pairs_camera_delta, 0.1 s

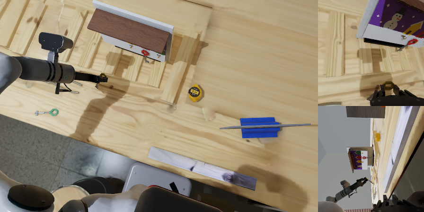R 50 282 723, -47 -85 25, 3 27 96, 17. L -208 -98 739, 46 -2 89, 86 27 -44, 28. Camera 794, 0 -22 -97

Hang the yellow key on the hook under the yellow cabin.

R: position x=+0 y=+0 z=+0 rotation rx=+0.1 ry=+0.0 rz=+0.0 grip=+1 | L: position x=+21 y=-18 z=-2 rotation rx=+4.2 ry=+6.3 rz=-6.1 grip=-13
